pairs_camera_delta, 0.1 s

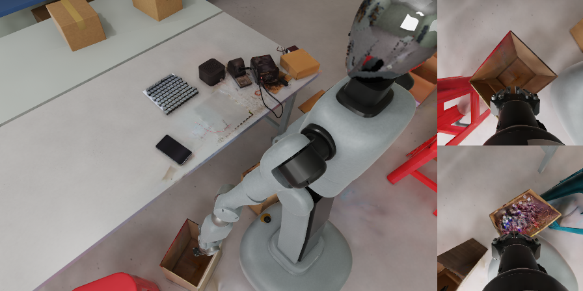R 284 153 1694, -9 54 84, 99 -3 13, 3. L -102 562 1521, -23 52 82, 93 -14 34, 16. Camera 1105, 0 -57 -82

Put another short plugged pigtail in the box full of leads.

R: position x=+19 y=+15 z=+48 rotation rx=-1.6 ry=+5.6 rz=+18.3 grip=-3 | L: position x=+0 y=+0 z=+0 grip=+1
